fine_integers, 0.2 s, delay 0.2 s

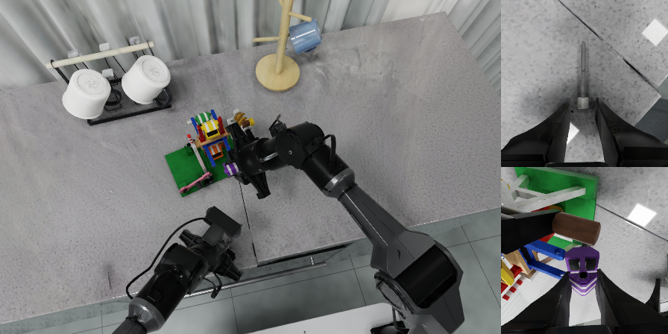R 421 -13 115, 25 53 -81, -86 -26 -44, 25. L 271 44 14, 23 -25 -94, -74 -68 0, 25. Camera 141 -2 759, 39 -7 -92, -20 -98 -1
42053,-1294,11506,-20927,13920,1164,2457,27089,4428,1413,27154,-11918,4720,2470

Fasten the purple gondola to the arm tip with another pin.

43028,-146,12380,-20262,13608,1228,0,27165,4375,1261,27157,-11914,4724,2258
